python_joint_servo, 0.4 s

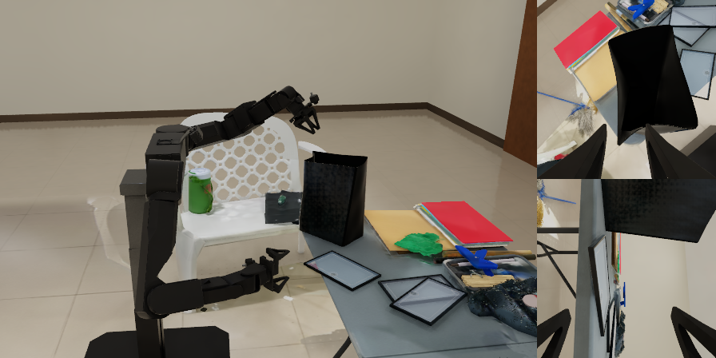R joints 6 36 26 -102 61 -9 -5, 500 -165 60, 83 56 0, 0 0 100, 99. L joints 88 -45 -56 92 75 1 -82, 658 216 435, 63 -28 -73, -59 -78 -21, 38. Torso joints 100. Base. Camera 285 -1752 958, 9 93 -34, 100 -10 0
right.servo_j([0.097, 0.622, 0.458, -1.784, 1.068, -0.161, -0.087])
right.gripper.move(0.099)
left.servo_j([1.541, -0.790, -0.984, 1.613, 1.305, 0.023, -1.425])
left.gripper.move(0.038)
torso.move(0.100)
base.move(0.000, 0.000, 0.000)

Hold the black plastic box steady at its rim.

base.move(0.014, 0.002, 0.000)
